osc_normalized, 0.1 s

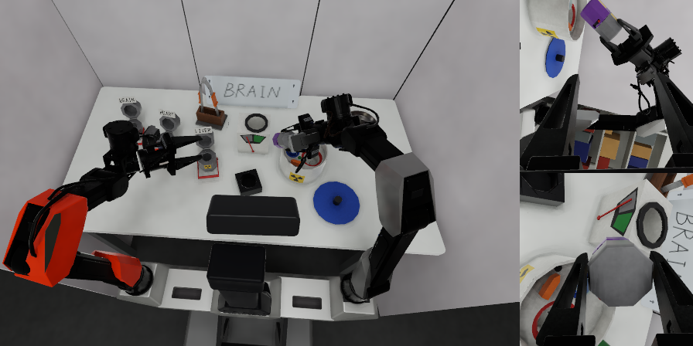R 361 -107 209, 25 71 -66, 74 29 60, 48. L 286 146 250, 47 -85 -23, 23 -13 97, 62. Camera -125 -22 899, 48 0 -88, 3 -100 2

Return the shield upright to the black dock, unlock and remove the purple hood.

[-0.015, 0.121, 0.015, 0.024, -0.185, 0.148, 0.91, 0.003, 0.001, 0.002, 0.004, 0.001, 0.002, -0.20]
